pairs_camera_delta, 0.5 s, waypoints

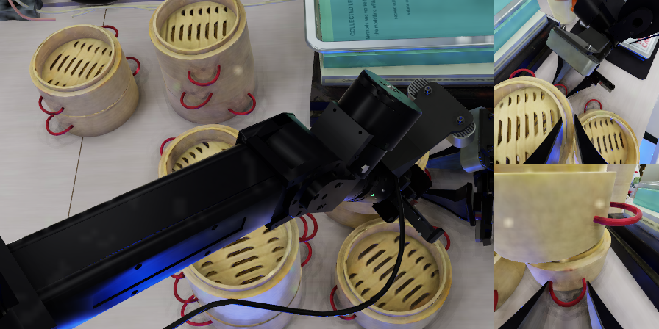R 227 18 782, -91 1 42, 22 -84 49, 41. L 177 19 679, 60 8 79, 53 70 -48, 14. Camera 725, -9 -50 -86

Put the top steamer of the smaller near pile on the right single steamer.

R: grip=-8 | L: position x=-1 y=-9 z=+2 rotation rx=+0.3 ry=-0.3 rz=-0.9 grip=-14
